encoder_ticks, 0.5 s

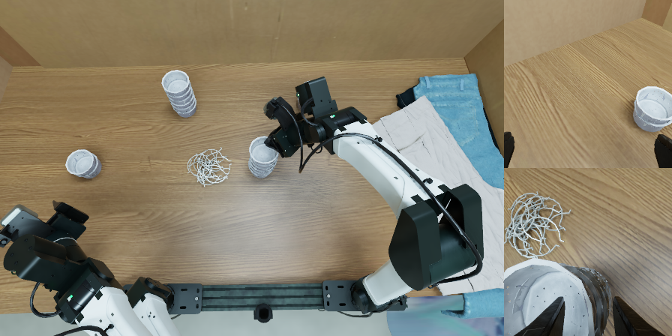R joints 21 105 77 -35 -26 -17, 384 -33 145, 23 55 -80, 72 -65 -24, 31. L joints 53 38 20 -5 0 0, 173 480 196, 56 74 -39, 80 -61 0, 91. Camera 75 32 801, 33 -2 -94, -2 -100 1
2282,3238,2922,1653,1747,1851,31,2651,2484,2277,1993,2047,2052,91

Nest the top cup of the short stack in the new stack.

2263,3182,2952,1625,1742,1843,32,2651,2484,2277,1993,2047,2052,91
